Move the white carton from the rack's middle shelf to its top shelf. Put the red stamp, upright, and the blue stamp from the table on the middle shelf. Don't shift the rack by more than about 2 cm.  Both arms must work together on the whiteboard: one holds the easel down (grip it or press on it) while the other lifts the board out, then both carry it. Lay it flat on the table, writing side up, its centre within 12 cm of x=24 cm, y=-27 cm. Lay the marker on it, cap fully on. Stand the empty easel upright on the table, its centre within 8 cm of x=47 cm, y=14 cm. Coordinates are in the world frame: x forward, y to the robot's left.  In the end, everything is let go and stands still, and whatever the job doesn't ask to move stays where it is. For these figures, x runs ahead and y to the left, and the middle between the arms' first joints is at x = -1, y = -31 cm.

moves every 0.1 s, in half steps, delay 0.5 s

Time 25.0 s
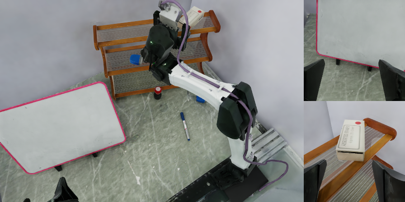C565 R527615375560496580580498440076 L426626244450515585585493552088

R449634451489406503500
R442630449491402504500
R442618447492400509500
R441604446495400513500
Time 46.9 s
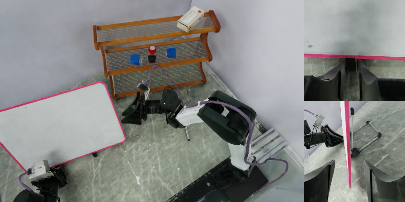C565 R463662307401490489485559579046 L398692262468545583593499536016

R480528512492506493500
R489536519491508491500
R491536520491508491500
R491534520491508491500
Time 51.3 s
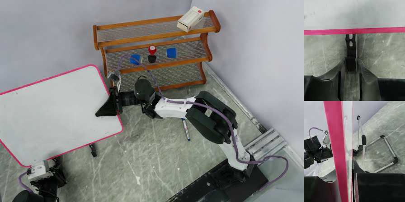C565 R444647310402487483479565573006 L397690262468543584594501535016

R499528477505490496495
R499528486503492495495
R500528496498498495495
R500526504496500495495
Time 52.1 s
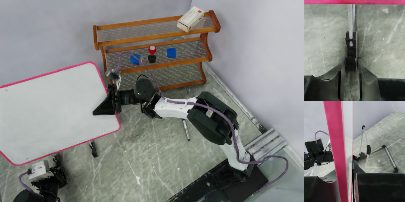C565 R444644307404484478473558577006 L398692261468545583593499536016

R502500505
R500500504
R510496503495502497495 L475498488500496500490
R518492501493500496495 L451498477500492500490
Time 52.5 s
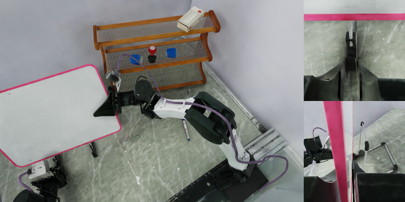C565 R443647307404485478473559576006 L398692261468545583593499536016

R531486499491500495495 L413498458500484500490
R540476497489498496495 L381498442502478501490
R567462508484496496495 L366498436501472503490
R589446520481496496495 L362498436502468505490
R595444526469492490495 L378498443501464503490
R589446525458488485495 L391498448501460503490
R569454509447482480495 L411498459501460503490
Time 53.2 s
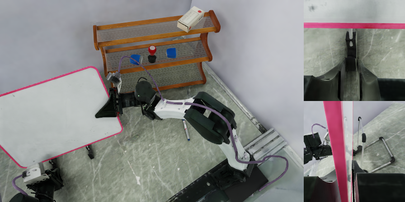C565 R445652306403488479476563574006 L390692257465546581591498541016

R553466486439474475495 L422498463503460504490
R544478474432470471495 L439498473503468504490
R539482471428468469495 L451498477503474504490
R538478478427470466495 L462498481503480504490
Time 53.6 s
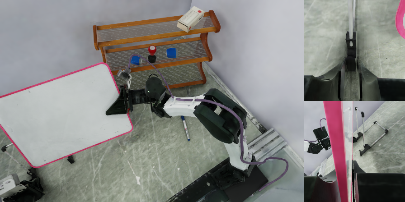C565 R457648313402490482480573566006 L372692248452546575584499555016

R537474484429472467495 L468498484503484504490
R533472494438478472495 L469498485503486504490
R527466497446480477495 L471498486503488504490
R520466493462482486495 L475498488503490504490
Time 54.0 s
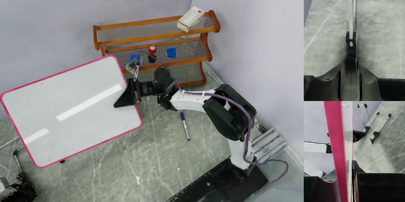C565 R463647313403495477485589542006 L367692245444546569577499563016

R513468489475484491495 L482498492501494503490
R512472486485486494495 L492498498
R510476487491488495495
R509478489493488496495
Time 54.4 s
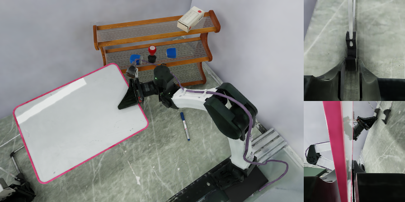C565 R467648313404500471496599513006 L365692244441546567575499566016

R509476489493488496495
R508476491496490500495
R508480493497492501495
R507486495
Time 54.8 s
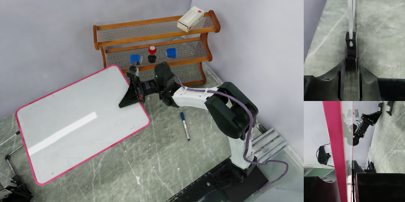C565 R467647313405500470498600505006 L363692243439545565573499569016

R504488497
R502492501
R499496502
R498500503
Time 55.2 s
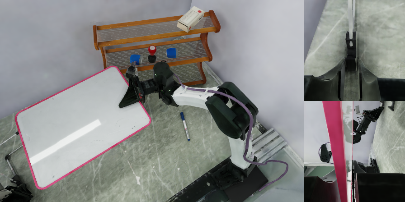C565 R468645312406501465500600502006 L363692243439545565573499569016

R498504503
R498504503
R498504503
R498504503
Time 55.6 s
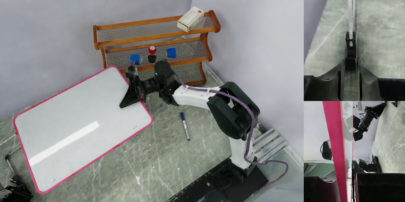C565 R469643311407500464499600502006 L363692243439545565573499569016

R499504502
R499504502
R499504502
R499504502
R499504502
R499504502
R497504501
R497504501
R497504501 L500498500500500500537
L500498500500500500537
L502498501500500500533
L508500507505500496500
R499504502 L509500508506500494500
L509502505506500494500
L507500504505500496500
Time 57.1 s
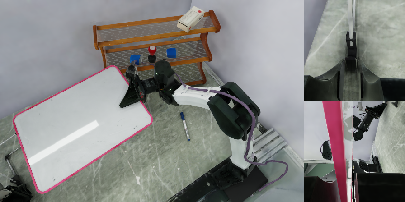C565 R469643312407500464499600502006 L361691242437545564572503569049

L519488490505500496500
L535474478505502496500
L557450477512506482500
L570428482522510469500
L572410506536516452500
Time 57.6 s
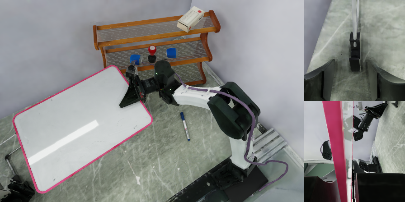C565 R469643312407500464499600502006 L361691242437545564572503569051

L585412525544522433500
L591420537550526418500
L595418544554528411500
L595412544556528408500
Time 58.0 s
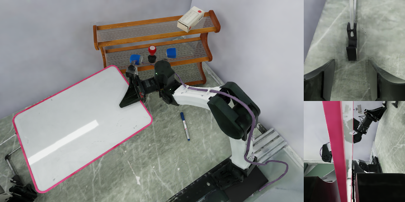C565 R468643312407500464499600502006 L367687239441547565572496569051

L592404545558530409500
L580394545560530410500
L569390545560530410500
L557396541559530411500
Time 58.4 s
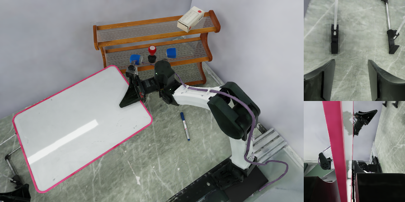C565 R468643312407500464499600503006 L376675242460547579570461559051

L548400536556528412500
L540404531551526425500
L532404529547524441500
L534418530541522456500
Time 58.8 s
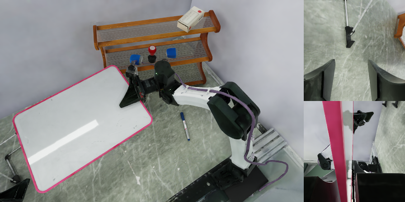C565 R468643312407500464499600502006 L386663248486536592551422538051

L540434534534520464500
L550448546524516477500
L554458555518512489500
L549464555513508501500
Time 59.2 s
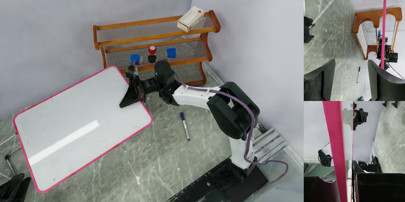C565 R468643312407500464499600502006 L389653253503515599515402515051

L539476554510502503500
L520486534507496504500
L506494517505494503500
L499500506503494504500
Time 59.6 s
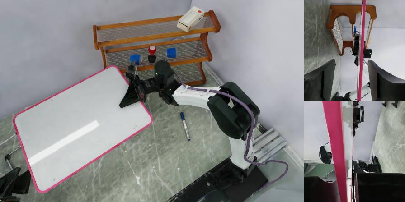C565 R468643312407500464499600502006 L396647260513502599498400502051

L496500503503494504500
hold
hold
hold
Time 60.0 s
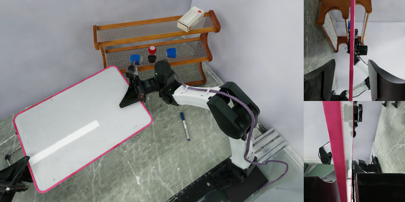C565 R468643312407500464499600502006 L401644266516499599498400499051

hold
hold
hold
hold
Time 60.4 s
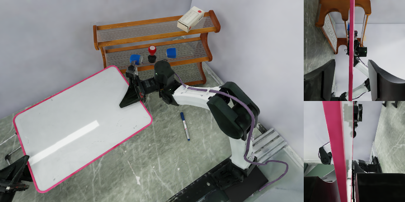C565 R468643312407500464499600502006 L400644267514499599498400499051

hold
hold
hold
hold
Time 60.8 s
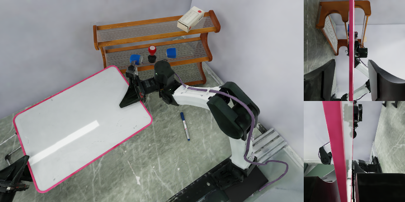C565 R468643312407500464499600502006 L400644267513498599500400498051

L503502499500502500460
L503502499500502500460
L500502500500500500460
L500500500500500500486
L500500500500500500494
hold
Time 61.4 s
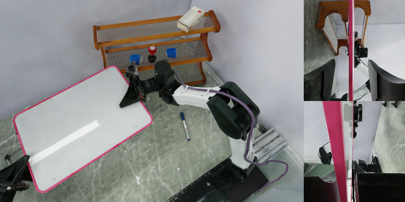C565 R468643312407500464499600502006 L400644267513498599500400498040

hold
hold
R514510487497502496495 L512510491497502498496
R528520474494502494495 L524520481494502494496
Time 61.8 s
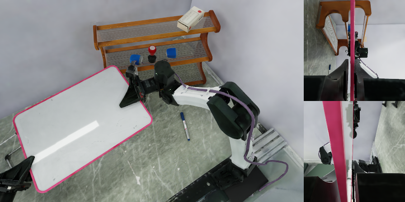C565 R468643312407500464499600502006 L400644267513498599500400498005

R557538452488506489495 L550540464487504490496
R578546431483508486495 L567548450483508486496
R591546420480510487495 L578548443480510487496
R591548420482510488495 L580548444482510488496
R589562431480510487495 L578564450479512484496
R585574438478510483495 L576580458477512480496
R579582448476510482495 L570590468475512479496
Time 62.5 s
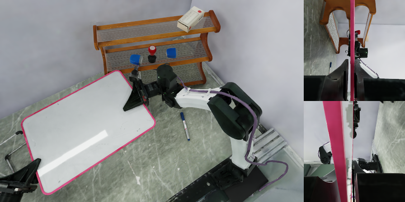C565 R475650307406503466505600495006 L406652263514504599493400505005

R578586454476510482495 L568594476477512480496
R561576468481508485495 L549584486481510485496
R545570477485506489495 L537574491486508488496
R523556488493502496495 L518554492492506493496
